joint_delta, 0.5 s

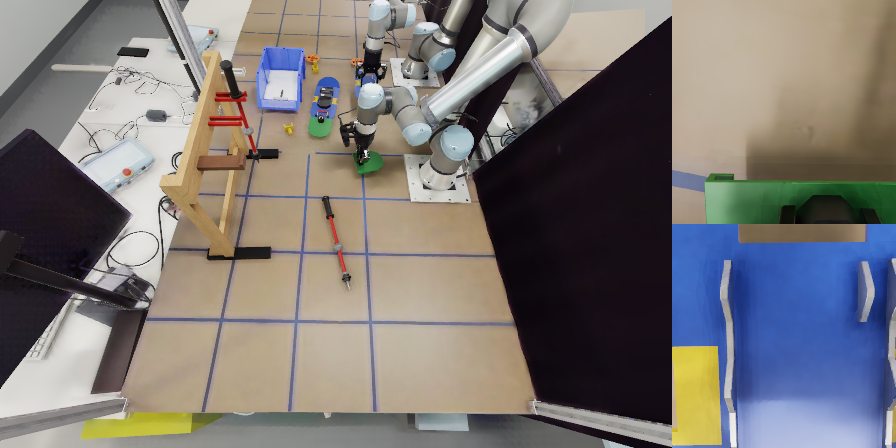R joints 111 -99 136 -128 -87 113, 279 -105 102, 0 7 -100, -100 2 0, 69. L joints -74 -78 -143 -48 90 5, 332 330 67, 0 -1 -100, 21 -98 1, 30. Camera 453 1085 914, -2 -47 -88, -100 -1 3

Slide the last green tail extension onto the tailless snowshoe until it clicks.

R499497495506501499461 L500500500500500500470
